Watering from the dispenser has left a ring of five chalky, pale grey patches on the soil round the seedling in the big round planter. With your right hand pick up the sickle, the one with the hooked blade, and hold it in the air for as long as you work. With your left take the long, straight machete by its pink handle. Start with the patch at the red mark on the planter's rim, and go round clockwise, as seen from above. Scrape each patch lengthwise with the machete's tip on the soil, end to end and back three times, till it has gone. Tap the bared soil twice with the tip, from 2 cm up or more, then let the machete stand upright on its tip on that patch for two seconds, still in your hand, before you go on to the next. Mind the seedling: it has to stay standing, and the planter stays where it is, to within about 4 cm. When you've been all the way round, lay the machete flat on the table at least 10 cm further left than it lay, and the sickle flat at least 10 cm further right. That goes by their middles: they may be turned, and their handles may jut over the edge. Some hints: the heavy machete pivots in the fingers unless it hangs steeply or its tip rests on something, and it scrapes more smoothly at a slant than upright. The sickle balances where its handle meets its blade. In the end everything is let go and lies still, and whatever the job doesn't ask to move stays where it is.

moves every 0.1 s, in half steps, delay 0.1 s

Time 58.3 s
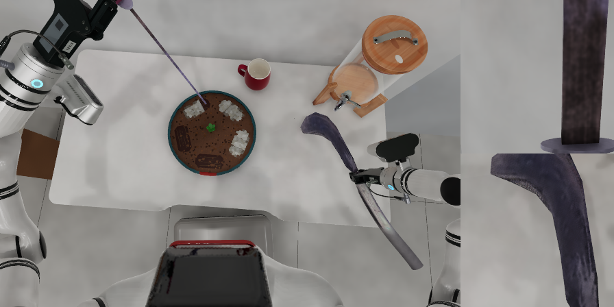C578 R596689274494598520596500529024e600620206 L457573326569464563434505575041e400627227

L460528445506482489490
L464530446504484489490
L470532445504484491490
L473534440504484491490
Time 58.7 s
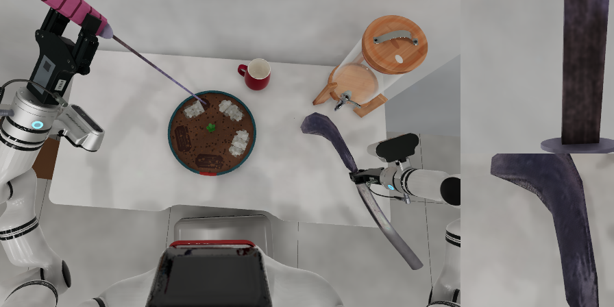C578 R596689274494598520596500529024e600620206 L449576315558456569426506566041e409635211

L476536444504486491490e556514417
L478538443504484491490e556506417
L482540440504484491490
L482538444502484491490
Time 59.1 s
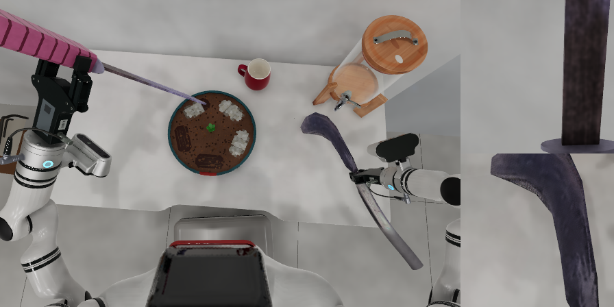C578 R596689274494598520596500529024e600620206 L444581300546447571418507558041e423638194

L481542447502486491490
L480544445504488491490e547482441
L476544452504490491490e526480448
L466548456504494491490
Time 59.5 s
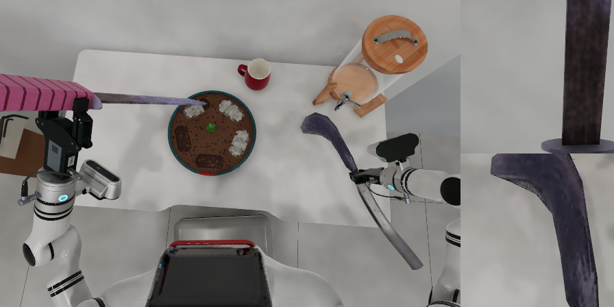C578 R596689274494598520596500529024e600620206 L442585289538440571415508552041e435637185

L462548457506496491490
L463546461506496491490e486490480
L465544458507496493490e473488479
L464546454507498493490
